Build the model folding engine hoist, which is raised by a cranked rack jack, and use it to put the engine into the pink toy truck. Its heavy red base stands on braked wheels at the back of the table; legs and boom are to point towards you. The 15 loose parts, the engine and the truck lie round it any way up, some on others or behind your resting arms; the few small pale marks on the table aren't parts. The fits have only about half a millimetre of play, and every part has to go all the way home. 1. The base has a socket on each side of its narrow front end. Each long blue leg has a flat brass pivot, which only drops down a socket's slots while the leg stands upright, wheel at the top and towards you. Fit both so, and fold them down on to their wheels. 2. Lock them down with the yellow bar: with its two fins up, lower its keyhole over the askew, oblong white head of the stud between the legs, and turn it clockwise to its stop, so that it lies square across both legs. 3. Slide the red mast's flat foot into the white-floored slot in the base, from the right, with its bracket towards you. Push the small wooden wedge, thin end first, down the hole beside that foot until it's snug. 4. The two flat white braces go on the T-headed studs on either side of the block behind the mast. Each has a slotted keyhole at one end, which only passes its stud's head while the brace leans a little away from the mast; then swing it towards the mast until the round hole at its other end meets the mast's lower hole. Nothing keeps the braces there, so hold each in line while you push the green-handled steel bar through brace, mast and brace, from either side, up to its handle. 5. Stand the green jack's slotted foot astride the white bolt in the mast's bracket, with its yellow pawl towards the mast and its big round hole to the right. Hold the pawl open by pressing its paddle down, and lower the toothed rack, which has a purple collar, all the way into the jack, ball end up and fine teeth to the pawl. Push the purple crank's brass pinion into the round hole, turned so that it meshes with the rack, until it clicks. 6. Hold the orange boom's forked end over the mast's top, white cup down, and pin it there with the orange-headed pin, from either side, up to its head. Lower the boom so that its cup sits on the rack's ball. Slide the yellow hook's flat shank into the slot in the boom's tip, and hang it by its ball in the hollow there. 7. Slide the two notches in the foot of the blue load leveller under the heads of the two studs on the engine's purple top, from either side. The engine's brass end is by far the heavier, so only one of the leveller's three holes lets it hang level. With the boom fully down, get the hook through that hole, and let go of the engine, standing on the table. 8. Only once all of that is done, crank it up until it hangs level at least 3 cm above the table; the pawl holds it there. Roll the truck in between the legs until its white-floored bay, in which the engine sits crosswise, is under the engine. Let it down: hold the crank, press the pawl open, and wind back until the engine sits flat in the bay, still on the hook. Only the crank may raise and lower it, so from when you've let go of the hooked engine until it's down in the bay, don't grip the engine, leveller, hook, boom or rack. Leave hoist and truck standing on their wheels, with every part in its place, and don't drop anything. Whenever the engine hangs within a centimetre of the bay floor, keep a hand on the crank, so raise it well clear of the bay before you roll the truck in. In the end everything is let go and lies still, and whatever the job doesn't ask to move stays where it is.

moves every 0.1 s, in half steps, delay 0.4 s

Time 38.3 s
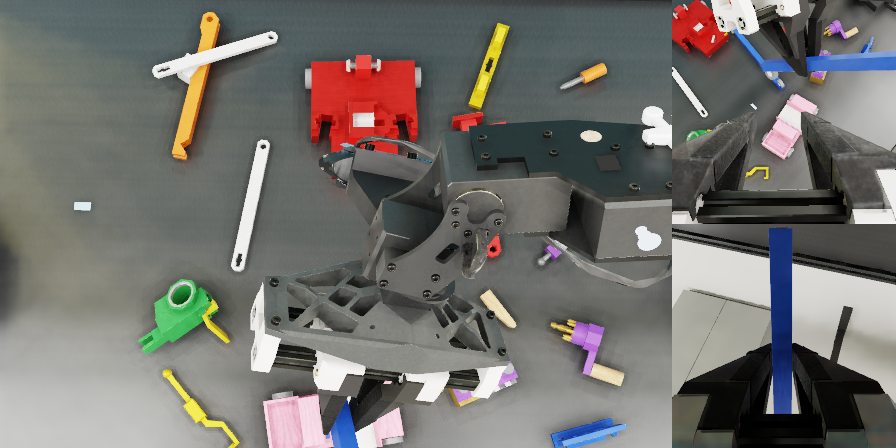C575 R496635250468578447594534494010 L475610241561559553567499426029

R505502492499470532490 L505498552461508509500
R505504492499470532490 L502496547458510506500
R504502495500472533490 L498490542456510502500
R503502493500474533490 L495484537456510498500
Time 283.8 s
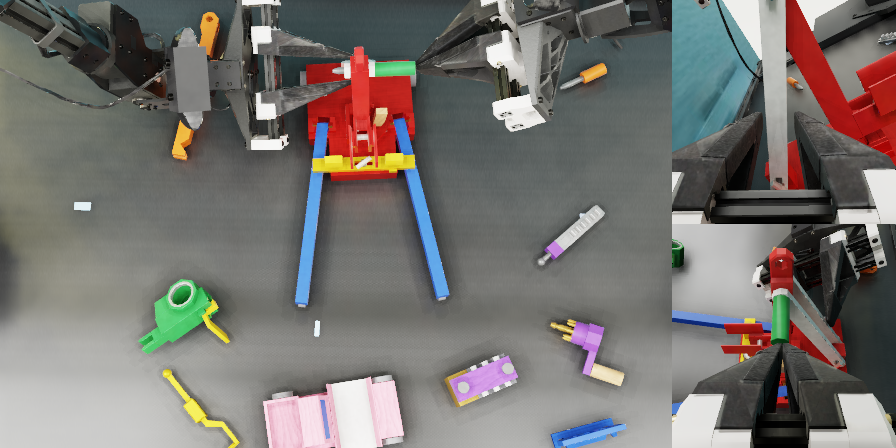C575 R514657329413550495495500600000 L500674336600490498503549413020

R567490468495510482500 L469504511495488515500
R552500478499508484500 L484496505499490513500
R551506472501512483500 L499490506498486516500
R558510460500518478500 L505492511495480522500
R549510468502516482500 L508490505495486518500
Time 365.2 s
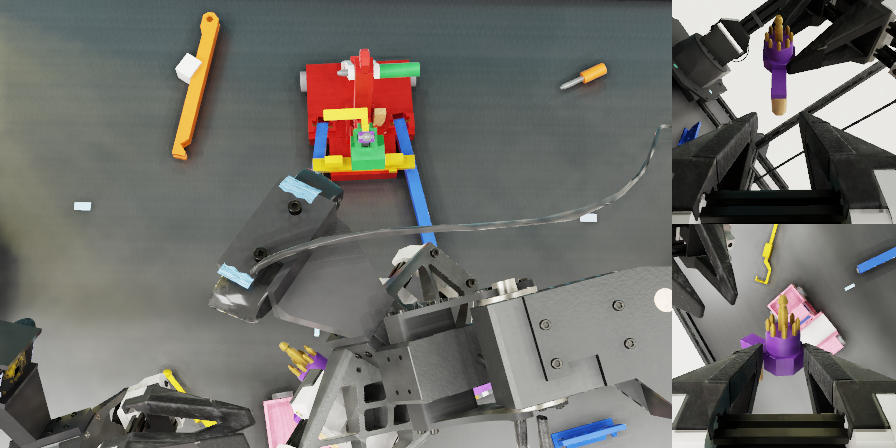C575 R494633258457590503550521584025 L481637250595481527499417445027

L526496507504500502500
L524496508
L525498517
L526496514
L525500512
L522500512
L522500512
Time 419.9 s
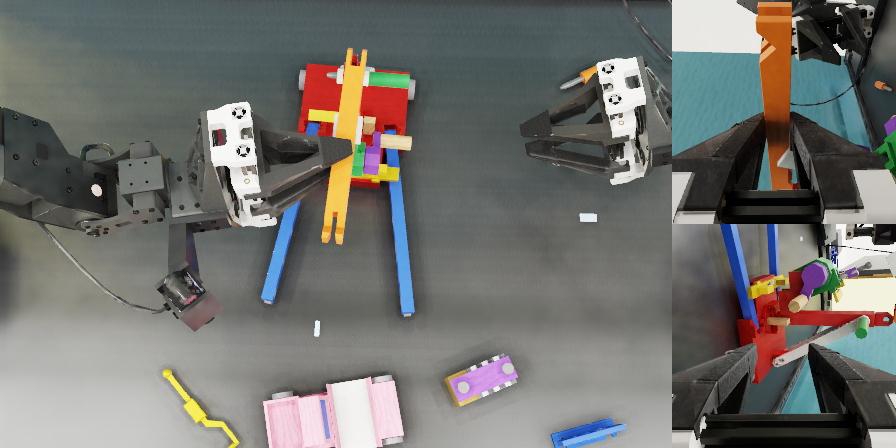C575 R539668315406532491467406511034 L499647303599499514501600496014

L500488500
L502488499
L500486500
L502488499
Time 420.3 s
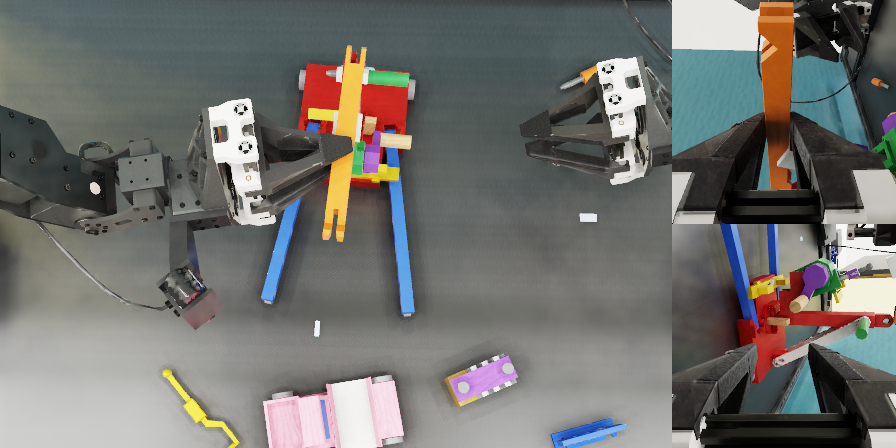C575 R539668315406532491467406511034 L499646304599501515500600496014

L502490499
L501492497
L501492497
L501492497
L501492497
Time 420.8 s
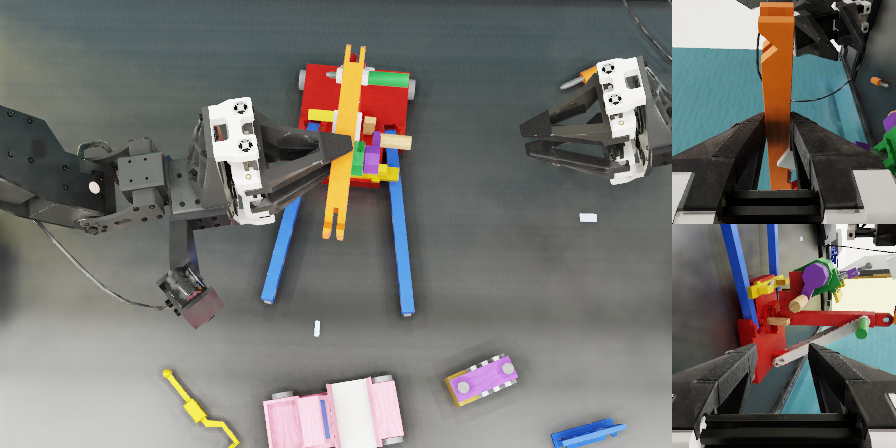C575 R539668315406532491467406511034 L499646304599501515499600495014

L501494497
L501494497
L502496499
hold
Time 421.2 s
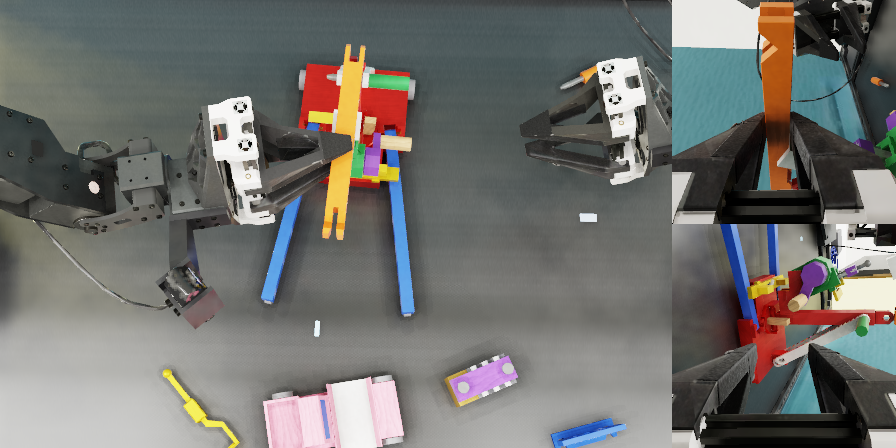C575 R539668315406532491467406511034 L499646304599501515500600495014

hold
hold
hold
hold
L499500498498502501490
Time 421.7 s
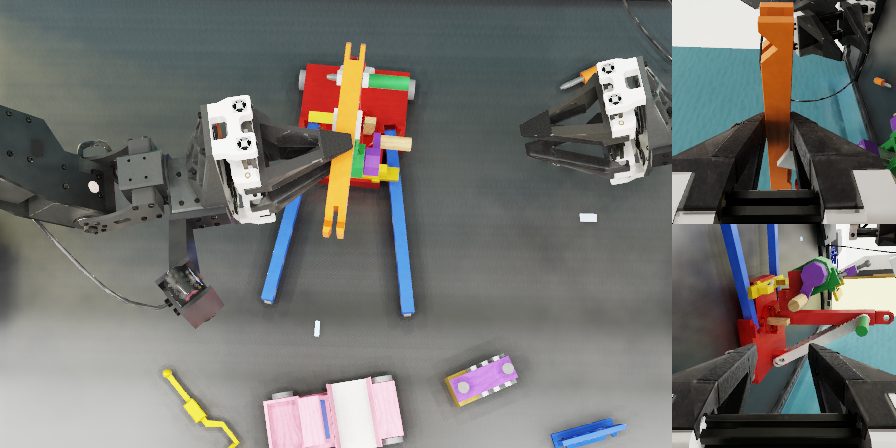C575 R539668315406532491467406511034 L499645304599500515500600495014

L498500494
L498500497
hold
L498504497
L499504498
L497504499
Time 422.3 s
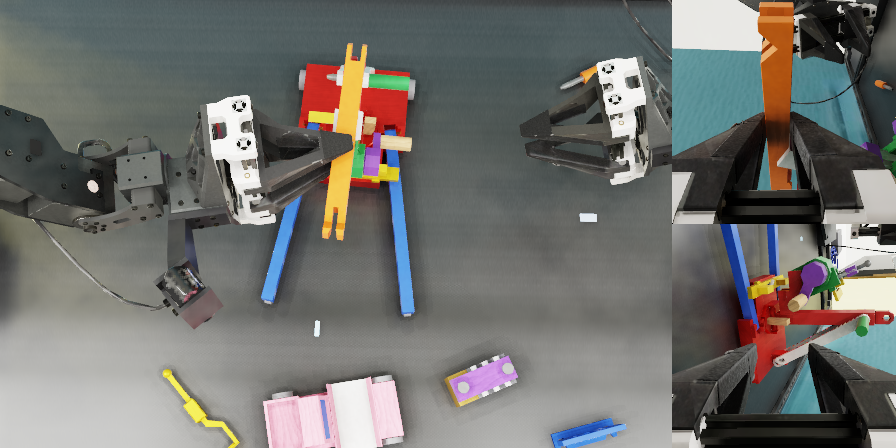C575 R539668315406532491467406511034 L499645303599500514501600495014

L499504498
L497504499
L499504498
hold
L498504501
hold
L499504498
L499504498
hold
L498504501
L499506498
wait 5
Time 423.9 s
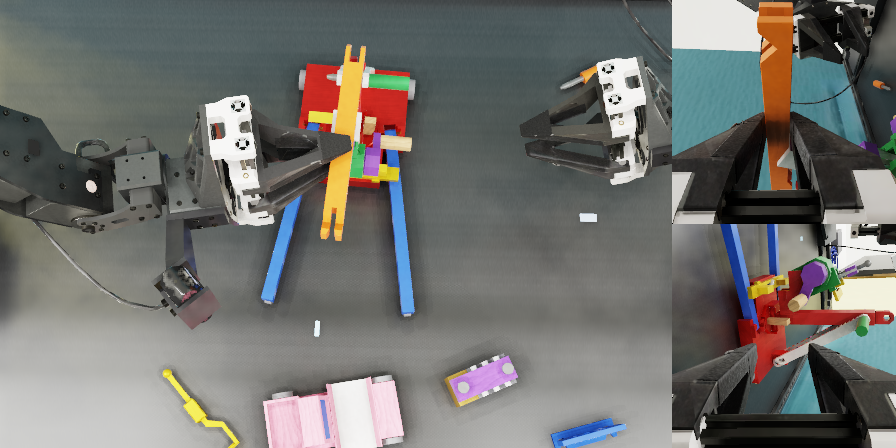C575 R539668315406532491467406511034 L499645303599501514500600494014

L501504502
L500504500
L502504499
L499504503497500499490
hold
L498502504
L498504504
L499504506
L499506506
L499504503
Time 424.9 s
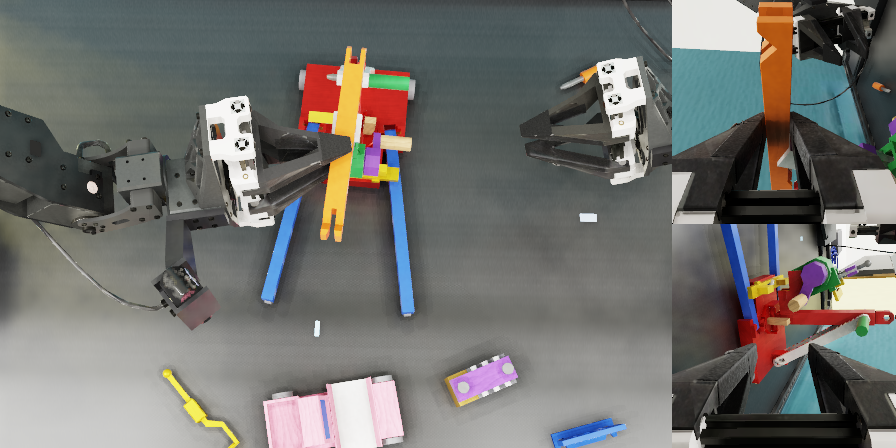C575 R539668315406532491467406511034 L499645303599500514501600493014

L499504503
L499506506
L499506503
L498506504
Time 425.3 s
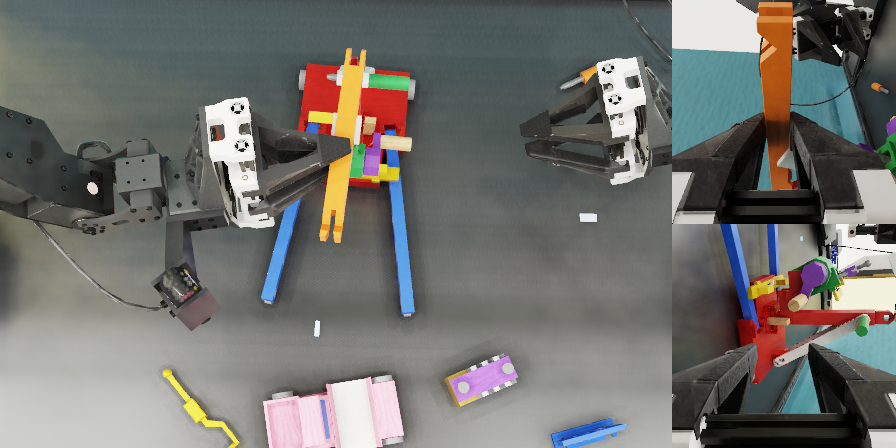C575 R539668315406532491467406511034 L499646303599500514501600493014

L498506504
L498506504
L498508504
L499508503
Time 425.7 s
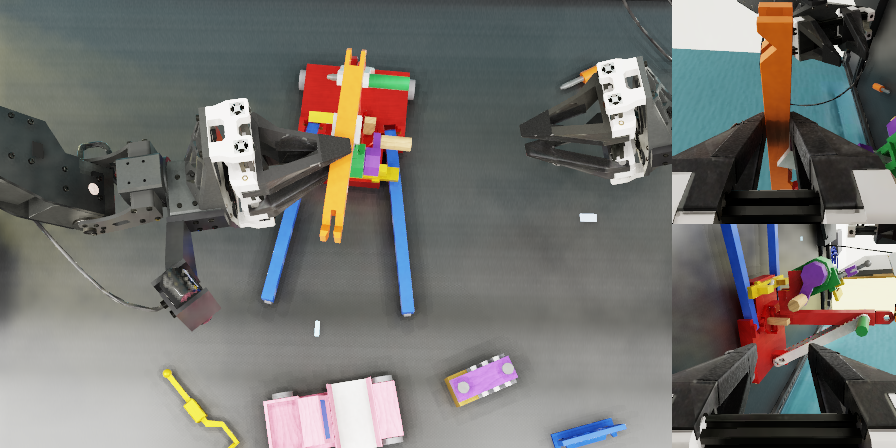C575 R539668315406532491467406511034 L499646303599499514502600493014

L502508499
L501506502
L500508500
L501506502
